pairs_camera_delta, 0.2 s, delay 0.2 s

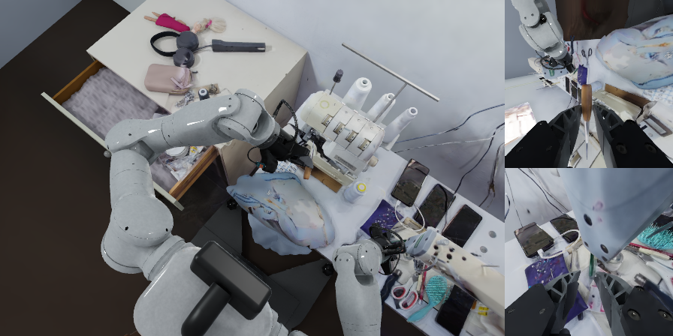R 442 238 969, 72 -1 70, 18 97 -18, 26. L 151 -9 835, 69 44 57, -57 -15 80, 16. Camera 1044, 0 -31 -95

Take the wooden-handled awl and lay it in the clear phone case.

R: position x=+1 y=+1 z=+0 rotation rx=+0.1 ry=+0.0 rz=+0.2 grip=+1 | L: position x=-17 y=-11 z=-9 rotation rx=-2.3 ry=-1.1 rz=-0.3 grip=-16
